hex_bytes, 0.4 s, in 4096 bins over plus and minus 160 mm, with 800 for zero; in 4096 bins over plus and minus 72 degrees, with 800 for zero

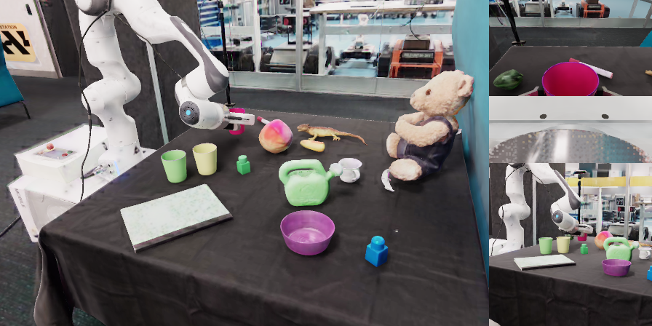R -67 453 1220, 41 39 82, 90 -2 -44, 70. Camera 538, -3 46 89, 100 7 0

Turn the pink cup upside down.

84480A7E07F98027FF24C
